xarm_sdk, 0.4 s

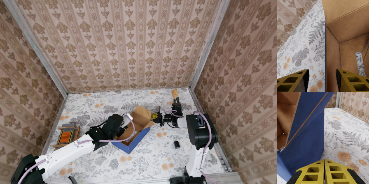R 384 -151 107, 25 94 -21, 97 -26 0, 0. L 315 48 195, 74 -26 -62, -61 -64 -46, 40. Camera -89 -35 896, 67 -4 -74, -7 -100 -1
right.set_servo_cartesian([383.7, -150.7, 106.9, -179.2, -78.0, 74.2])
right.set_gripper_position(0)
left.set_servo_cartesian([315.4, 48.4, 195.2, -143.3, -39.5, -69.0])
left.set_gripper_position(358)

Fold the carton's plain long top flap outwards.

right.set_servo_cartesian([383.7, -150.7, 107.0, -179.2, -77.9, 74.2])
left.set_servo_cartesian([315.9, 46.7, 182.8, -144.3, -38.0, -68.4])
left.set_gripper_position(362)
